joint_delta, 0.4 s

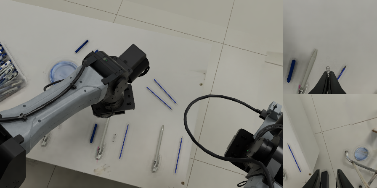R joints -25 80 77 -73 -1 -6, 257 -307 194, 23 -9 -97, -33 -94 1, 20. L joints -29 114 87 -65 0 -52, 320 12 67, -3 1 -100, 38 -92 -2, 3. Camera 134 -104 812, 31 7 -95, 22 -97 0

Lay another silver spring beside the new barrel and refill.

R439542614441488482501 L391522546487500460497
